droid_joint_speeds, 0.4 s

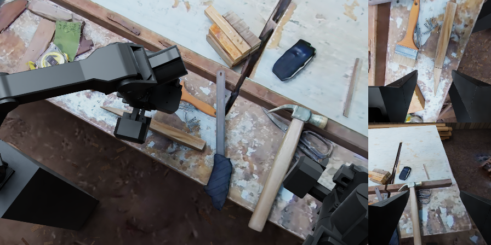R joints 0 70 74 -44 -1 1, 354 -309 281, 77 1 -64, 0 -100 -1, 86. L joints -35 108 90 -66 0 35, 309 90 110, 10 -6 -99, -94 -33 -7, 57. Camera 105 -142 1040, 22 15 -96, 56 -83 0

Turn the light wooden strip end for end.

[0.00, 0.00, 0.00, 0.00, 0.00, 0.00, 0.00, -0.14, 0.38, 0.22, -0.09, 0.01, 0.19, 0.32]
